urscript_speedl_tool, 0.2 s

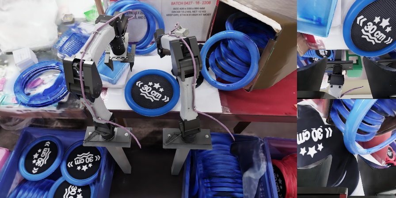R 198 744 742, 88 34 32, 45 -46 -77, 61. L -153 667 605, 3 98 18, 100 -1 -7, 86. Camera 853, -3 84 54, 100 4 0

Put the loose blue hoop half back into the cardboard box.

speedl(in_tool([0.000, 0.004, -0.002, 0.00, -0.01, -0.03]), a=5) # right
rq_move(73) # right
speedl(in_tool([0.000, -0.003, -0.003, 0.01, 0.02, 0.00]), a=5) # left
rq_move(1) # left
